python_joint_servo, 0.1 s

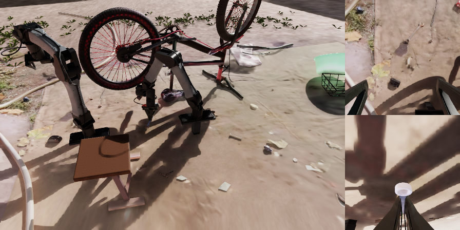R joints 47 123 61 -37 -20 74, 159 -51 48, -35 14 -93, -46 -89 4, 7. L joints 41 89 111 -88 17 37, 269 480 435, 48 3 -88, 2 -100 -2, 98. Camera -1000 119 951, 77 -21 -60, -27 -96 0
right.servo_j([0.828, 2.139, 1.066, -0.644, -0.353, 1.286])
right.gripper.move(0.007)
left.servo_j([0.719, 1.557, 1.933, -1.541, 0.302, 0.642])
left.gripper.move(0.098)

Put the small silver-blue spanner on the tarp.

right.servo_j([0.852, 2.180, 1.109, -0.632, -0.342, 1.234])
right.gripper.move(0.000)
